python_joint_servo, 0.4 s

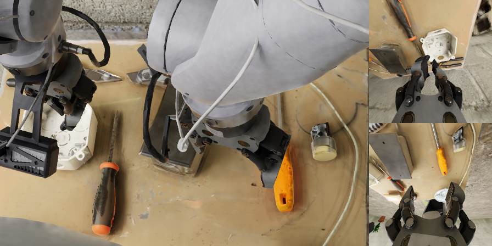R joints 19 -84 -54 -89 102 40 3, 363 -73 99, -1 0 -100, -25 -97 0, 83. L joints -4 -72 39 -74 141 -30 39, 428 141 78, 1 0 -100, 21 98 0, 5. Camera -4 -180 979, 41 18 -89, 11 -98 -14
right.servo_j([0.332, -1.472, -0.945, -1.556, 1.779, 0.691, 0.050])
right.gripper.move(0.083)
left.servo_j([-0.065, -1.255, 0.673, -1.298, 2.469, -0.530, 0.685])
left.gripper.move(0.005)

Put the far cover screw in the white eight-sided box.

right.servo_j([0.262, -1.630, -0.959, -1.300, 1.771, 0.706, 0.191])
right.gripper.move(0.084)
left.servo_j([-0.034, -1.223, 0.696, -1.292, 2.487, -0.495, 0.655])
left.gripper.move(0.000)
